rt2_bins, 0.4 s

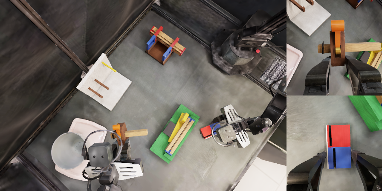R -127 -149 19, 21 38 -90, 88 -48 1, 44. L 121 107 187, 33 -62 -71, -69 -67 26, 24. Camera 97 35 766, 12 -14 -98, -77 -64 0

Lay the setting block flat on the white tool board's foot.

0 138 129 184 128 128 116 255 128 128 128 128 128 128 255
